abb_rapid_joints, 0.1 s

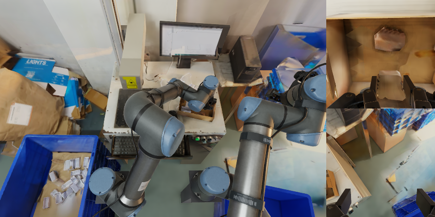R joints -109 -54 -113 -75 82 16, 269 -519 416, 39 -28 -88, -60 -80 -1, 88. L joints -128 -125 -89 -44 91 155, 494 -297 58, 18 -11 -98, 24 97 -6, 39. Camera -129 -2 1048, 51 -2 -86, -1 -100 2
T_ROB_R: MoveAbsJ [-108.5,-54.0,-112.6,-75.5,82.0,15.7], vmax, fine, tool0;
T_ROB_R: g_MoveTo 87.6;
T_ROB_L: MoveAbsJ [-127.9,-125.0,-88.8,-43.9,91.2,154.6], vmax, fine, tool0;
T_ROB_L: g_MoveTo 39.3;

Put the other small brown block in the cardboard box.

T_ROB_L: MoveAbsJ [-127.9,-125.7,-89.3,-42.8,91.1,154.7], vmax, fine, tool0;
T_ROB_L: g_MoveTo 24.0;
